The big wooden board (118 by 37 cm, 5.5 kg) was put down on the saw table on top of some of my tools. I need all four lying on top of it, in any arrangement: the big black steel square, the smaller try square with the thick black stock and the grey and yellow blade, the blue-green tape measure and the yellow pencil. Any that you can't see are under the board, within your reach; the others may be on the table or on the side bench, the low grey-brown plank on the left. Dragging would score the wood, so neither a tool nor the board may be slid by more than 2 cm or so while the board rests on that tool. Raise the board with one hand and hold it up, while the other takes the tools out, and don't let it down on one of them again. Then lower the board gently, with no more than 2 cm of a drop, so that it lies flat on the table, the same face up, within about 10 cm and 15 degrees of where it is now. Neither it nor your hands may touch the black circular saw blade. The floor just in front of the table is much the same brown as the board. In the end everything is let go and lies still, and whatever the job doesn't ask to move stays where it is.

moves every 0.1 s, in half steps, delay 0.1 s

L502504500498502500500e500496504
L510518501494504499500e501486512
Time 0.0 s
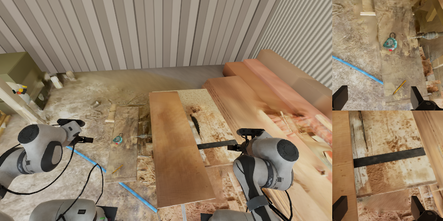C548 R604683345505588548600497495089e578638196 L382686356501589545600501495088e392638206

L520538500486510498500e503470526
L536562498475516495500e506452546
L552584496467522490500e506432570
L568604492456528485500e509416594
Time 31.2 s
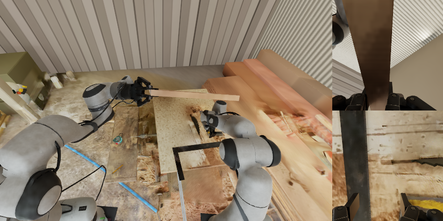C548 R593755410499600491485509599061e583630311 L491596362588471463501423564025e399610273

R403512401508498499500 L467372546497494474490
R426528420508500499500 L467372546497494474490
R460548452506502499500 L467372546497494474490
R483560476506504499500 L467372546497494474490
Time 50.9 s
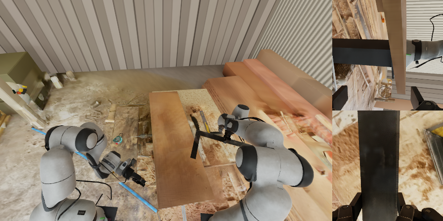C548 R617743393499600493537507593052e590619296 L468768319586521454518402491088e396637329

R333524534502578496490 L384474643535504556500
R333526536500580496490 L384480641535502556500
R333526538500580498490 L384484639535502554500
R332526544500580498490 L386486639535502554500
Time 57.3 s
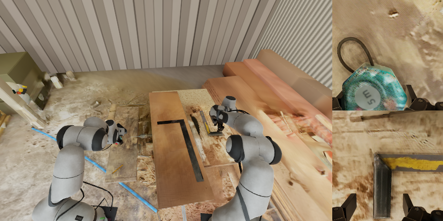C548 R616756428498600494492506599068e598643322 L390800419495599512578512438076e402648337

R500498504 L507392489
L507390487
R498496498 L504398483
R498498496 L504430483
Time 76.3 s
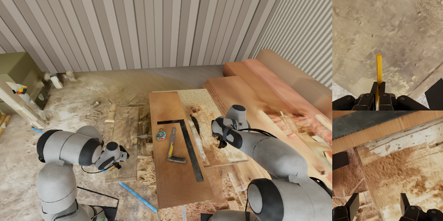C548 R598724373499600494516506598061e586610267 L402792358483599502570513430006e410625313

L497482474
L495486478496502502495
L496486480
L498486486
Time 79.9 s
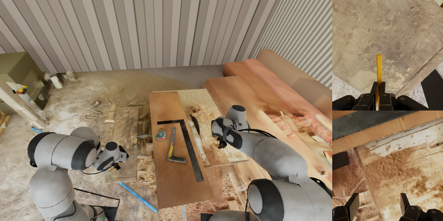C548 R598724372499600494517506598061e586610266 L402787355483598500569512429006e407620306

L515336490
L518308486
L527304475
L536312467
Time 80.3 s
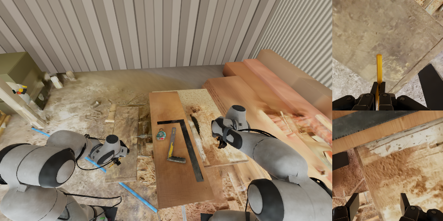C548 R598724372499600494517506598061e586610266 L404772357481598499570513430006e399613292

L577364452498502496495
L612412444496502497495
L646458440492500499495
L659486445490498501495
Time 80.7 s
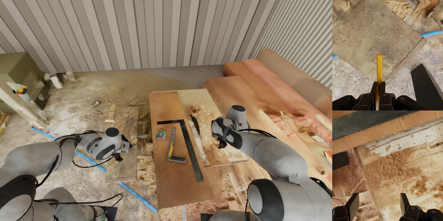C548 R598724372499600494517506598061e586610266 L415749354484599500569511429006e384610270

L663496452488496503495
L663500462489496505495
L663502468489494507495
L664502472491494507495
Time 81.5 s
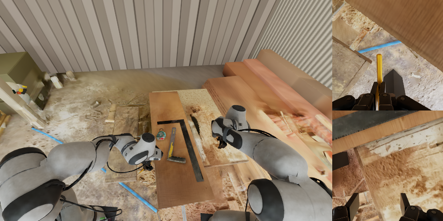C548 R598724372499600494517506598061e586610266 L467747338488599491568502427006e403611278

L669502478491494507495
L669502480491494507495
L649506484491494505495
L630510490491492505495
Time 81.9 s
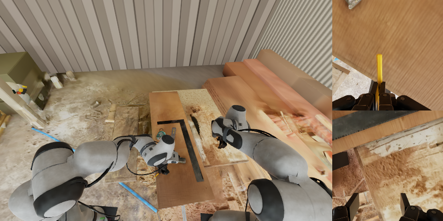C548 R598724372499600494517506598061e586610266 L496747330488598486568498426006e418616285

L593534501495492507495
L565552506497492506495
L533560510499492506495
L516560512501494506495
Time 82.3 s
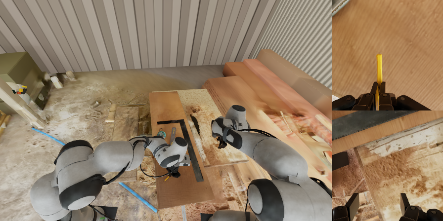C548 R598724372499600494517506598061e586610266 L511752327488598482568495427006e429622290

L506548517502494504495
L502534518504494502495
L502522518504494502495
L502514518504494502495
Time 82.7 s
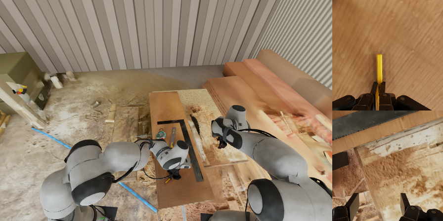C548 R598724372499600494517506598061e586610266 L512760326486597481568495427006e434626293

L500506518504494502495
L502502518504494502495
L502500518504494502526
L500500516504494502526
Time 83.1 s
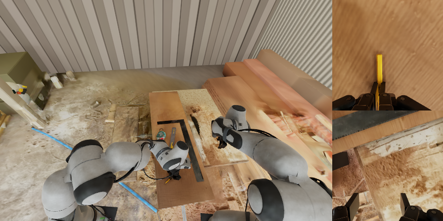C548 R598724372499600494517506598061e586610266 L512761326486597481568495427006e435626294

L500500516504494502524
L500500516504494502514
L498500516504496502505
L498500516
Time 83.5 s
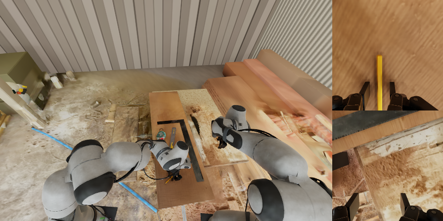C548 R598724372499600494517506598061e586610266 L513761326487597481569496428031e435627294

L496500515
L495500511
L497500506
L497500504
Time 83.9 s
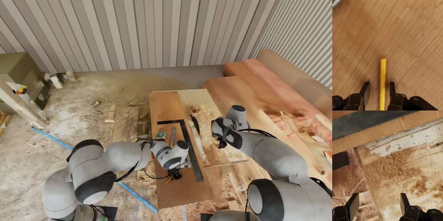C548 R598724372499600494517506598061e586610266 L513761328487597482570496429031e435627294

hold
hold
hold
hold
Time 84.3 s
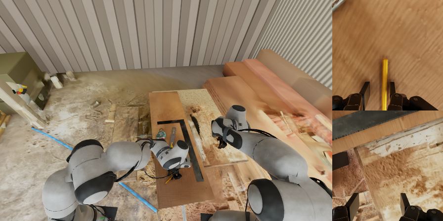C548 R598724372499600494517506598061e586610266 L512761329486598483570497429031e435627294

L500480498
L500460498
L498420498
L491382495
L460362503
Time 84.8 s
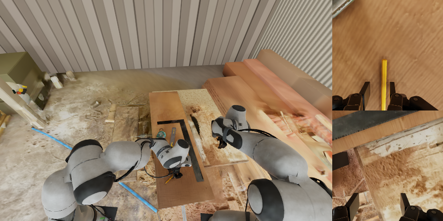C548 R598724372499600494517506598061e586610266 L514757329487598483570497429031e434625293

L431356512
L383380528
L344406541
L316428544
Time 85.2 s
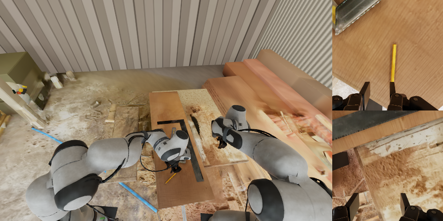C548 R598724372499600494517506598061e586610266 L507739334487598484571498429031e424619289

L306438542
L307442535
L312440531
L331444522498506498500
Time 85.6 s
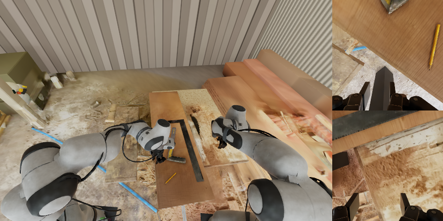C548 R598724372499600494517506598061e586610266 L482730344486598484572499430031e410613284

L349450516498506498500
L384462504498506498500
L413472496496506498500
L446484486496506498500
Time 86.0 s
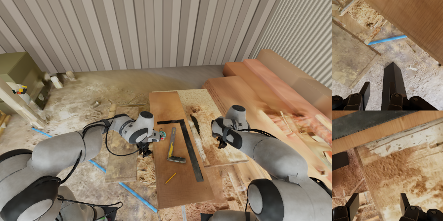C548 R598724372499600494517506598061e586610266 L462723351486598484572499430031e400610278

L468492482496506498500
L479498480496506498500
L483498480496506498500
L484498482496506498500
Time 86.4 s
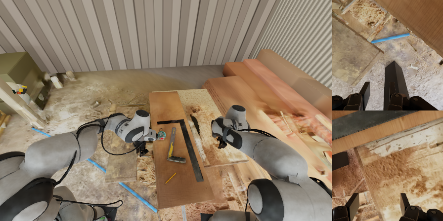C548 R598724372499600494517506598061e586610266 L459722351486598484571498430031e397610276

L484496482
L486496484
L491496489
L495496493
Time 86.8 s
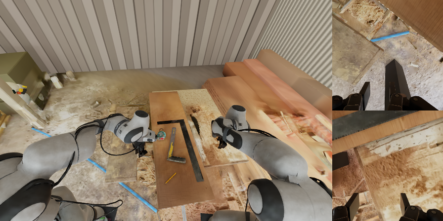C548 R598724372499600494517506598061e586610266 L457722350486598483570498428031e396610275

L502498496
L504500498
L506502497
L506502499
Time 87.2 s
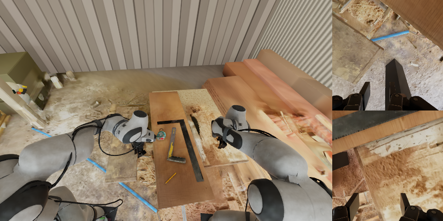C548 R598724372499600494517506598061e586610266 L456721349486598483569497428031e395610274

L506502499
L506502499
L504502500
L504502502
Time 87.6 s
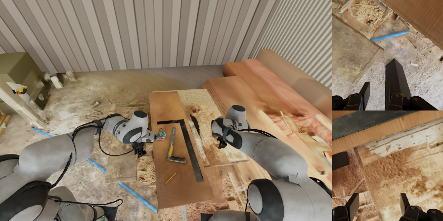C548 R598724372499600494517506598061e586610266 L456721349486598483569497428031e395610274

L504502502
hold
hold
hold
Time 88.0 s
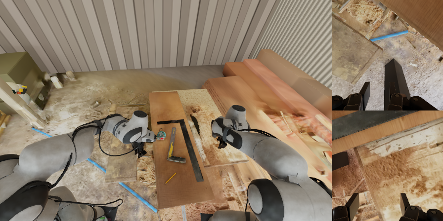C548 R598724372499600494517506598061e586610266 L456721349487598482570497428031e395610274

hold
L502500504
L502498504
L502498504
L502498504
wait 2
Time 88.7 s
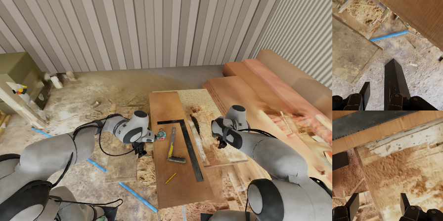C548 R598724372499600494517506598061e586610266 L457721349487598482570497428031e396610274

hold
hold
hold
hold
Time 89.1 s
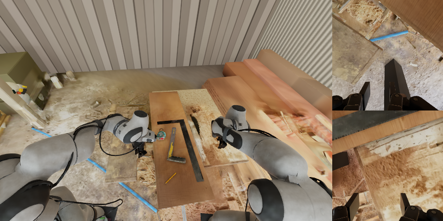C548 R598724372499600494517506598061e586610266 L457721349487598482570497428031e396610274

hold
hold
hold
hold
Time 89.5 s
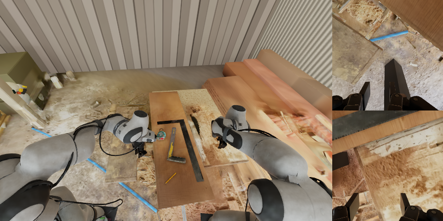C548 R598724372499600494517506598061e586610266 L457721349487598482570497428031e396610274

hold
hold
hold
hold
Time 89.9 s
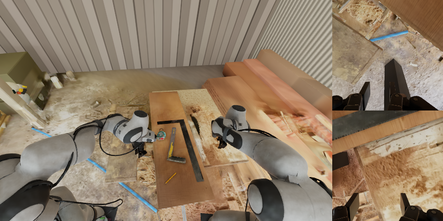C548 R598724372499600494517506598061e586610266 L457721349487598482570497428031e396610274

done
